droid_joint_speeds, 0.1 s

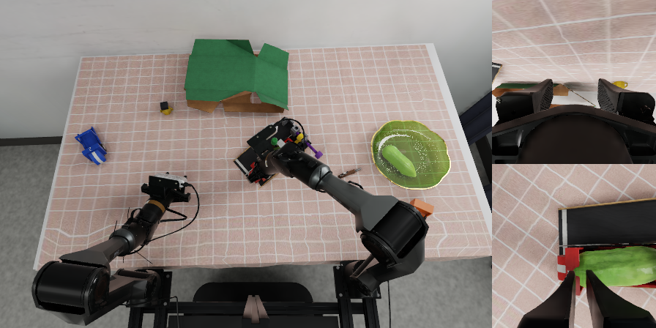R joints 40 99 -69 -3 43 4, 310 -42 97, 27 21 -94, 61 -79 0, 10. L joints -8 83 -11 13 -35 -11, 298 221 62, 79 -25 -56, 27 96 -4, 51. Camera -6 1 915, 37 0 -93, -4 -100 -2

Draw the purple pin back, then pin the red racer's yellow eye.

[-0.04, 0.07, 0.07, 0.03, -0.14, -0.05, 0.91, 0.49, -0.05, -0.06, 0.22, 0.17, -0.18, 0.48]
